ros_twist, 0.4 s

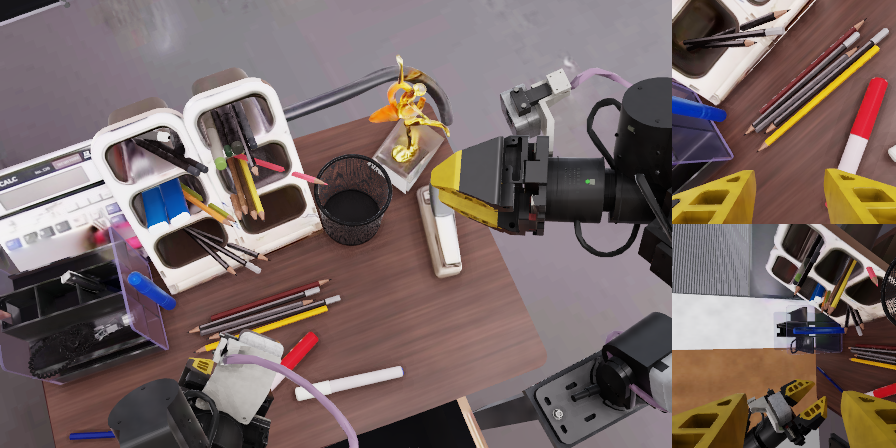R 239 -82 252, 55 79 -27, -2 -31 -95, 49. L 191 184 114, 60 -27 -75, -67 -69 -29, 36. Camera 72 113 793, 31 -15 -94, -43 -90 0

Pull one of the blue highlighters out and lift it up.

right_twist: {linear: {x: 0.000, y: 0.000, z: 0.000}, angular: {x: 0.00, y: 0.00, z: 0.00}}
right_gripper: {position: 0.050}
left_twist: {linear: {x: 0.171, y: -0.052, z: 0.110}, angular: {x: 1.12, y: -0.41, z: 0.01}}
left_gripper: {position: 0.036}
